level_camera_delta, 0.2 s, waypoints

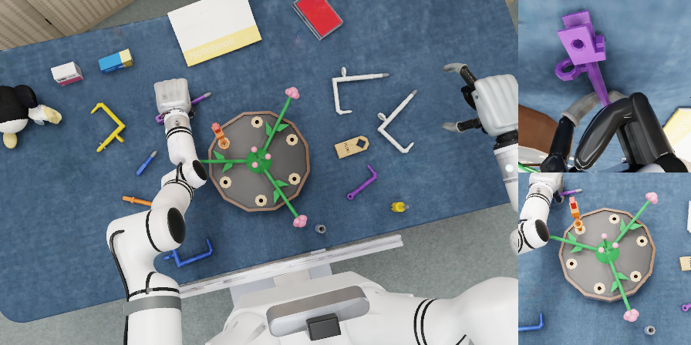R 384 758 226, -65 73 22, -16 -42 89, 100, tips -28 71 139, -35 165 137, -30 83 79, -44 83 63, -60 81 54. L -185 1003 284, 44 89 12, -31 3 95, 11, tips 15 100 115, 42 112 136, 32 81 77, 43 81 61, 56 86 48. Camera 1008, 0 99 10, 100 0 0

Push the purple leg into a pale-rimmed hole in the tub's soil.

L500450500497500512489
